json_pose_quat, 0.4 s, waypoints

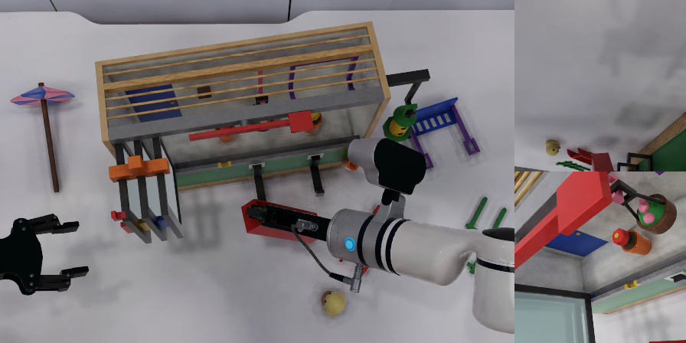R 327 1 135, 34 68 -65, 1 -69 -72, 3. L 281 240 142, 21 -84 -50, 95 30 -10, 54. Camera 156 4 868, 30 0 -96, -1 -100 0
{"right": {"position": [0.327, 0.001, 0.135], "rotation": [0.389, -0.905, 0.060, -0.160], "gripper": 0.003}, "left": {"position": [0.281, 0.240, 0.142], "rotation": [0.375, 0.494, 0.713, -0.329], "gripper": 0.054}}

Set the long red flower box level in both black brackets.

{"right": {"position": [0.343, 0.001, 0.125], "rotation": [0.187, -0.960, -0.016, -0.206], "gripper": 0.000}, "left": {"position": [0.281, 0.239, 0.142]}}
